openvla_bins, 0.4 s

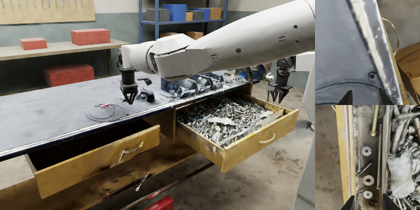R 662 -24 1294, -1 92 39, -58 -32 75, 27. L -128 -18 1081, 1 91 41, 30 39 -87, 25. Camera 479, 0 -92 -40

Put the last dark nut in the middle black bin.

128 128 128 128 128 128 75 123 138 127 127 127 128 73
